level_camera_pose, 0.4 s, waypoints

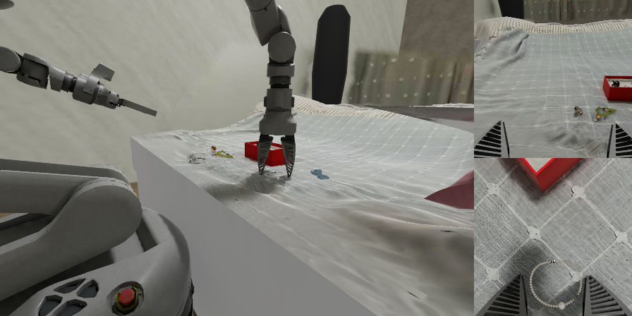R 114 206 656, -1 100 0, 98 1 -19, 72. L -336 41 893, 76 38 53, 56 4 -82, 119. Camera 221, 0 24 97, 100 0 0
R529551414499600500598501481072 L416510473576538553556504418119

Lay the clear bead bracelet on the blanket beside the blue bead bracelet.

R529551414500600500598500482067
